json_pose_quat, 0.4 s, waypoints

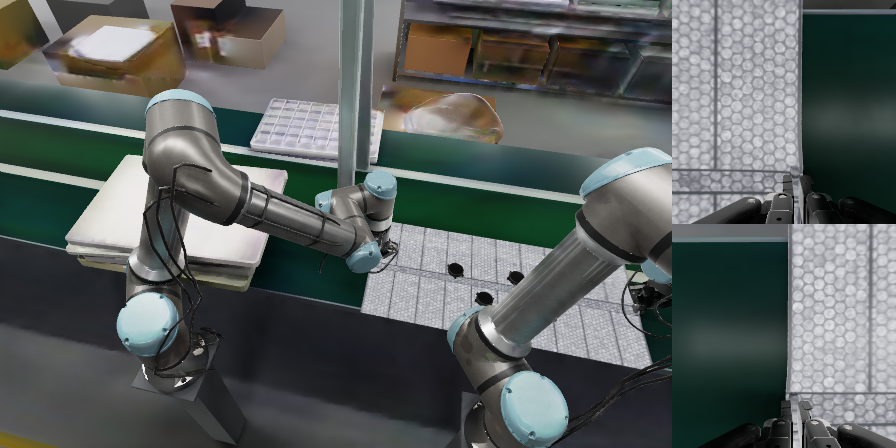R 398 -755 22, 0 0 -100, 0 100 0, 8. L 397 -37 20, 0 0 -100, 0 100 0, 8. Camera -295 -83 978, 64 14 -76, 22 -98 0
{"right": {"position": [0.398, -0.755, 0.022], "rotation": [0.000, 0.000, 1.000, -0.002], "gripper": 0.008}, "left": {"position": [0.397, -0.037, 0.020], "rotation": [0.002, -0.002, 1.000, 0.000], "gripper": 0.008}}

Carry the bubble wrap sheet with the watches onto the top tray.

{"right": {"position": [0.397, -0.755, 0.020], "gripper": 0.000}, "left": {"gripper": 0.000}}
